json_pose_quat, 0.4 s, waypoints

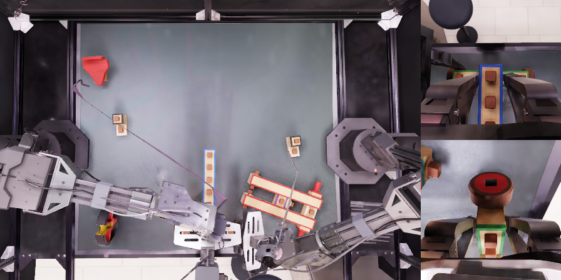R -233 -65 55, 0 45 -89, -100 2 1, 31. L -228 1 154, -46 0 -89, 1 100 0, 31. Camera 0 -1 846, 4 -1 -100, -1 -100 1
{"right": {"position": [-0.233, -0.065, 0.055], "rotation": [0.162, -0.681, 0.695, 0.163], "gripper": 0.031}, "left": {"position": [-0.228, 0.001, 0.154], "rotation": [0.238, -0.005, -0.971, -0.001], "gripper": 0.031}}

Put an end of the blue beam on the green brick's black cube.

{"right": {"rotation": [0.162, -0.680, 0.696, 0.162], "gripper": 0.000}, "left": {"position": [-0.227, 0.002, 0.142], "rotation": [0.236, -0.007, -0.972, -0.008], "gripper": 0.000}}
